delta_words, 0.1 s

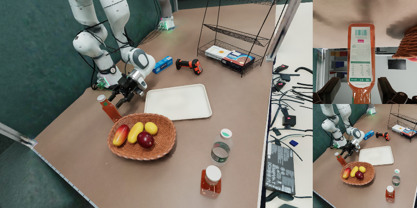R -366 516 525, -67 22 -70, 72 2 -69, 68. Camera 635, -16 73 67, 98 21 0

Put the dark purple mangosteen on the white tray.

R right 24 up 8 away 6 cw 2 tipright 3
